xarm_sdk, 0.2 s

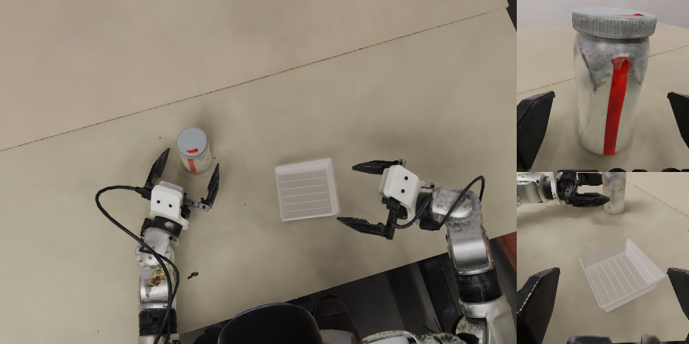R 251 -184 133, 44 79 -42, 86 -51 -6, 82. L 385 47 57, 84 -54 -8, -54 -84 2, 82. Camera 55 17 1228, 24 -6 -97, -25 -97 0
right.set_servo_cartesian([251.0, -183.8, 133.4, -171.4, -65.0, 51.4])
right.set_gripper_position(850)
left.set_servo_cartesian([384.8, 47.4, 57.1, 162.4, -85.3, -15.1])
left.set_gripper_position(850)

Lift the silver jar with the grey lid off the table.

left.set_servo_cartesian([396.9, 40.2, 50.9, 163.3, -85.0, -15.9])
